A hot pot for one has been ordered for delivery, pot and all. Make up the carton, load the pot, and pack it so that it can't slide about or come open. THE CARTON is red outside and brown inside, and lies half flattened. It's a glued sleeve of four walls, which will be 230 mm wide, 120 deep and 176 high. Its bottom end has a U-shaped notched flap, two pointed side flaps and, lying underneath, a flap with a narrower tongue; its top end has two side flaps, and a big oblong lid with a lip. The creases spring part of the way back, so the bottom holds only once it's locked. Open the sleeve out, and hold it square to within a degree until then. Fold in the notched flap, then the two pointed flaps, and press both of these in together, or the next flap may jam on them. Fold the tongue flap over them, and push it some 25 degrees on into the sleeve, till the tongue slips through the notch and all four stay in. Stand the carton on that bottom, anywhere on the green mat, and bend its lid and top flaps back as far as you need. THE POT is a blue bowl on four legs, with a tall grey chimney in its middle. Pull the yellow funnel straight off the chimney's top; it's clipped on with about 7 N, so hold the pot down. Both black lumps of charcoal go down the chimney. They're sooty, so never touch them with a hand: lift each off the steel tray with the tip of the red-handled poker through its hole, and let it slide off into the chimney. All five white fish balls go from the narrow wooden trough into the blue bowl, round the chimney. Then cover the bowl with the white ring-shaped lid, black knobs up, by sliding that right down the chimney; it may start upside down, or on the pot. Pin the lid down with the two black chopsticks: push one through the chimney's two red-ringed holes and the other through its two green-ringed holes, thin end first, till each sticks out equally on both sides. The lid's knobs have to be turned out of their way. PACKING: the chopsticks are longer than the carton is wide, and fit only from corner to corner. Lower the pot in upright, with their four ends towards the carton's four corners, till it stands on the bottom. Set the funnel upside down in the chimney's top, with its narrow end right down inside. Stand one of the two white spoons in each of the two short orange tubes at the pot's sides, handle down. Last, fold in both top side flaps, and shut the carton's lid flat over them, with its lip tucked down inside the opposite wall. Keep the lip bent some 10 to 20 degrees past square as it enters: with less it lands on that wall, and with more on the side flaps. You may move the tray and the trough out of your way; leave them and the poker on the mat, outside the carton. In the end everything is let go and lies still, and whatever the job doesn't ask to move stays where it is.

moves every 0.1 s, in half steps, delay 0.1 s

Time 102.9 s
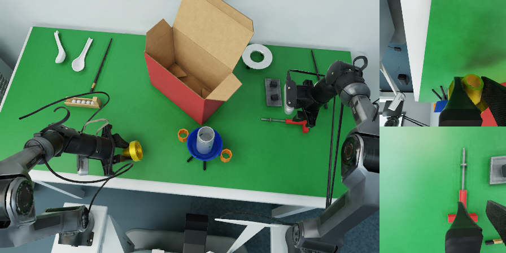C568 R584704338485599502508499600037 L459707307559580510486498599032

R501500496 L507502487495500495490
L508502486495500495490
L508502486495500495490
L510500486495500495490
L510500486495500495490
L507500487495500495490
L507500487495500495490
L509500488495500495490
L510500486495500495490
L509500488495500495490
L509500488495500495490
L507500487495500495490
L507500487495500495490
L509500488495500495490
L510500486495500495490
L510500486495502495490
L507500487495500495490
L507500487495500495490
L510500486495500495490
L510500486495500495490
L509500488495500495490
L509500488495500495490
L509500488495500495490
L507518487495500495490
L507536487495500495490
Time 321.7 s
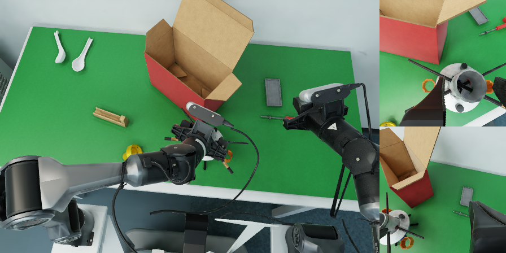C568 R567656326478557579596500527000 L515681313530578555587501451072

R502506501 L501508504
R504506501 L499506504498502499460
R501506502 L497506503498502499460
R501508502 L498504501500502500460
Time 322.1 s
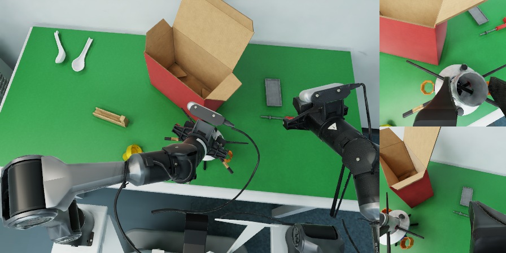C568 R567656326478557579596500527000 L515682314530578555587501451052

R502508501 L498506499498502499460
R502506501 L498506501498502499460
R501506502 L498506501500502500460
R501508502 L498484499
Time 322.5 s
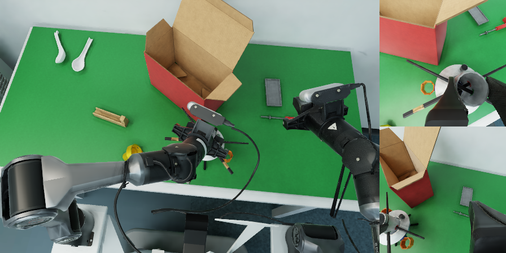C568 R567656326478557579596500527000 L515682314530578555587501451046

R501506502 L498464501
R502506501 L495444503
R502506501 L497426503
R501506502 L501410504502500494490
R501508502 L507398506503502488490
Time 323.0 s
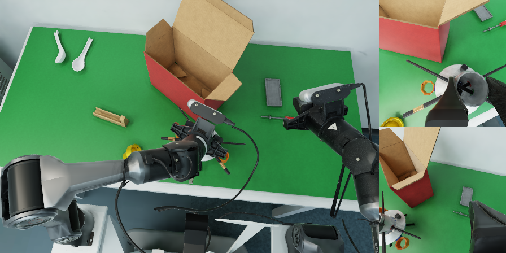C568 R567656326478557579596500527000 L514680313526580554587505451046

R501508502 L507396506504502486490
R502506501 L505398505503502488490
R502506501 L503398505503502488490
R501506502 L503398505505502489490
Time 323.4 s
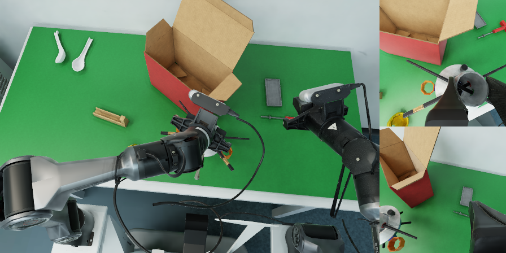C568 R567656326478557579596500527000 L514668313526581553587504451046

R501508502 L501418504505502489490
R501508502 L501440504505502489490
R502506501 L503456503505502489490
R502506501 L503460503503504488490
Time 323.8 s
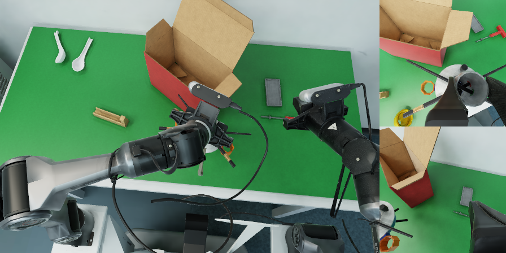C568 R567656326478557579596500527000 L514662313525581554588505452046

R501506502 L505460503504504486490
R501508502 L507460504506504487490
R501508502 L507458506506502487490
R502506501 L507458506506502487490
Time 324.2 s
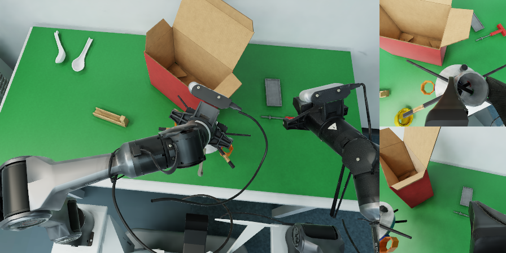C568 R567656326478557579596500527000 L514662313525581553587505452046

R502506501 L507458506506502487490
R501506502 L507458506506502487490
R501508502 L507458506506502487490
R501508502 L505464505505502489490
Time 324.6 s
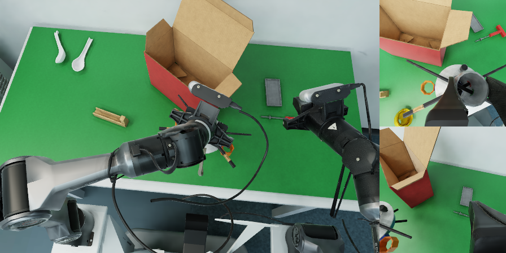C568 R567656326478557579596500527000 L514661313525581553587504452046

R502506501 L503470505505502489490
R502506501 L503472505504502491490
R501506502 L503472505504502491490
R501508502 L503472505504504491490
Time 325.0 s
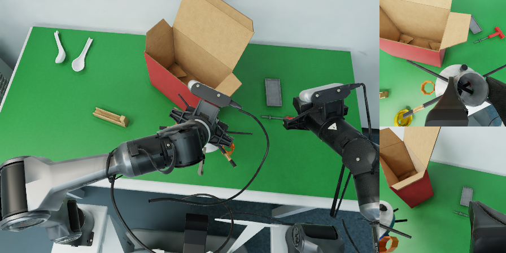C568 R567656326478557579596500527000 L514660313526580553588504452046

R501506502 L503474505504502491490
R502506501 L503474505504502491490
R502506501 L503474503504502491490
R501506502 L503474505504502491490
R501508502 L505474505504502491490
R501508502 L503474505504502491490
R502506501 L503474505504502491490
R502506501 L503474505504502491490
R502506501 L503474505504502491490
R501508502 L487448503500506485490
R501508502 L473424501496508482490
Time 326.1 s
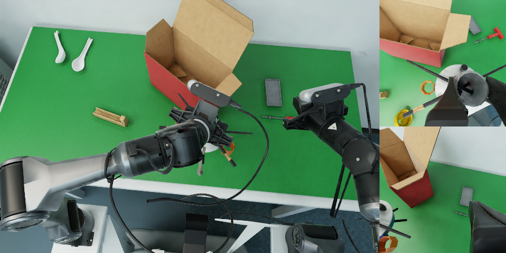C568 R567656326478557579596500527000 L514659313527580553587503451046

R501508502 L463410500493510480490
R502506501 L458406501493510480490
R502506501 L458408503495510480490
R501506502 L459410506497510481490
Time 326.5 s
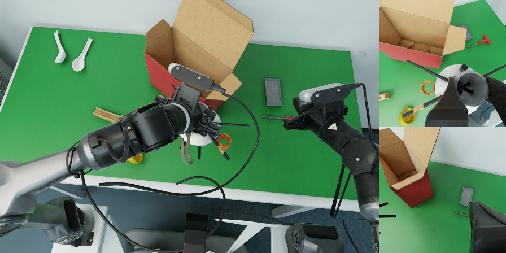C568 R567656326478557579596500527000 L508646314537578550585493448046

R501508502 L463410513501510480490
R501508502 L466410520504510478490
R502506501 L476416535508508479490
R502506501 L487420548511508480490
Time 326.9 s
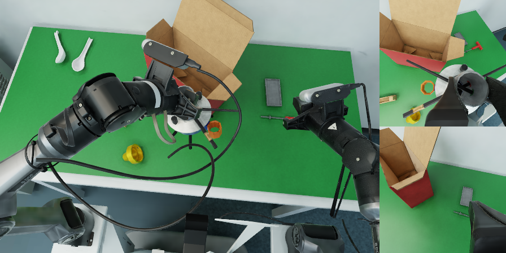C568 R567656326478557579596500527000 L500633318545575548583486445046

R501506502 L499438566512506487490
R501508502 L511454577513506491490
R501508502 L516476558508506494490
R502506501 L519488561507508498490
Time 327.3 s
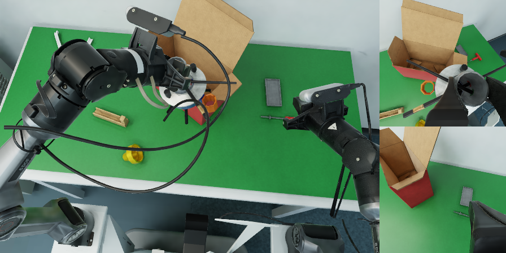C568 R567656326478557579596500527000 L497624329548570552581486443046

R502506501 L521490570509508498490
R501506502 L521488555507506496490
R501508502 L517490560509508496490
R501508502 L516490571511508497490
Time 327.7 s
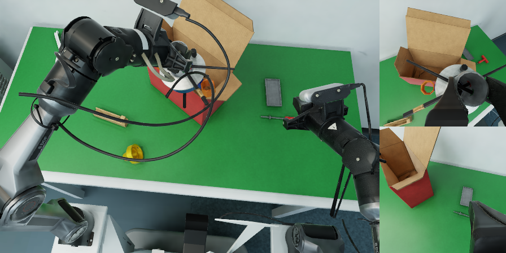C568 R567656326478557579596500527000 L497625339547571553580491441046

R502506501 L519486555509510496490
R502506501 L518490557509510496490
R501506502 L514490556509510496490
R501508502 L517490554510510494490
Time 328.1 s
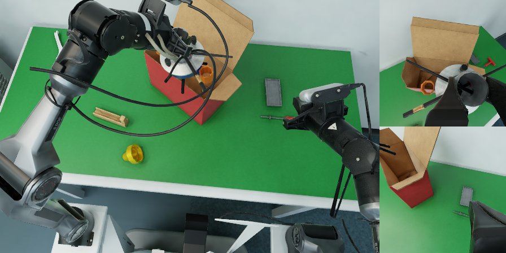C568 R567656326478557579596500527000 L498626349547570554578495438046

R501508502 L515490537508508494490
R502506501 L513490530508506494490
R502506501 L513486528508506492490
R501506502 L516484527508506492490
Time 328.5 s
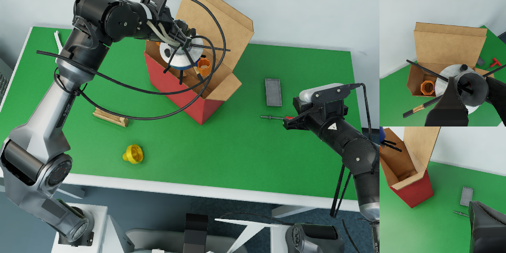C568 R567656326478557579596500527000 L497628355547571554577498436046

R501508502 L516482525509506490490
R502508501 L516482525509506490490
R502506501 L515480523509506490490
R501506502 L515480523509504490490
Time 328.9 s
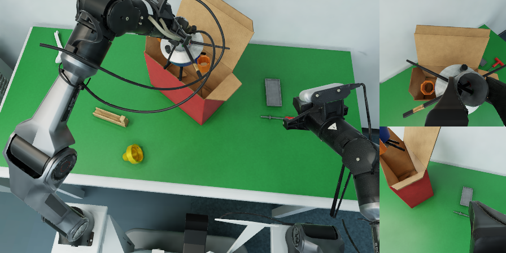C568 R567656326478557579596500527000 L498629359547570553575499434046

R501508502 L515478523509504490490
R501508502 L514478518509504490490
R502506501 L515476512507504489490
R502506501 L515476506507502489490
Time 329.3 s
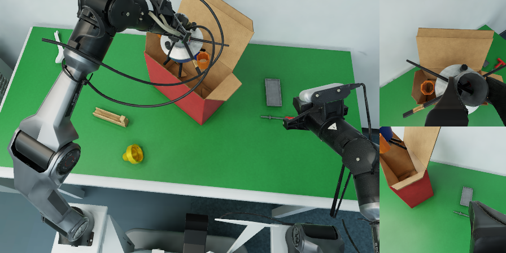C568 R567656326478557579596500527000 L498630361547570553574501433046

R501506502 L515476504507502489490
R501508502 L514478504505502489490
R501508502 L512476503505502489490
R502506501 L512476503505502489490
R502506501 L514478502505502489490
R501506502 L514478502505502489490
R501508502 L514478502505502489490
R501506502 L514478504505502489490
R502506501 L514478504505502489490
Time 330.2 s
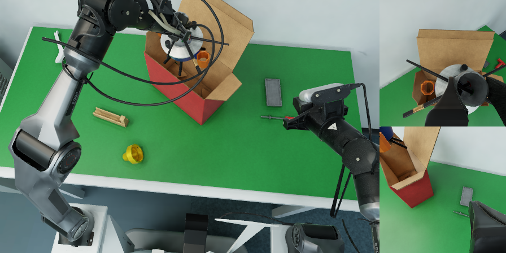C568 R567656326478557579596500527000 L498630362547570554574501433046

R502506501 L512480503506502491490
R502506501 L510480503506502491490
R501508502 L510482503506502491490
R501508502 L508484502504502493490
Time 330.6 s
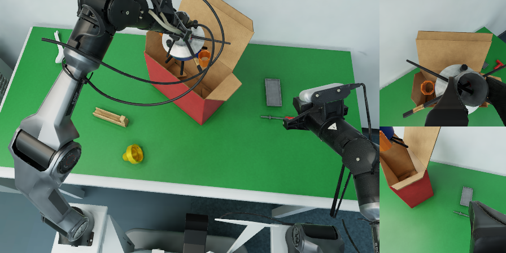C568 R567656326478557579596500527000 L499629362549569554574500433046

R502506501 L508484500504500493490
R502506501 L508482500504500493490
R502506501 L508482500504500493490
R502506501 L506482502504500493490
R502506501 L504482501504500493490
R502506501 L506482502504500493490
R502506501 L506482502504500493490
R502504501 L506482502504500493490
L506482502504500493490
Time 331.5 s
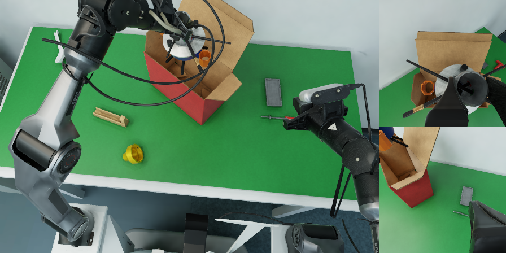C568 R567657326478557579596500527000 L499629362549569554574500433046

L506482502504500493490
L506482502504500493490
L509488504503500495490
L511496507502498499490
L512504509
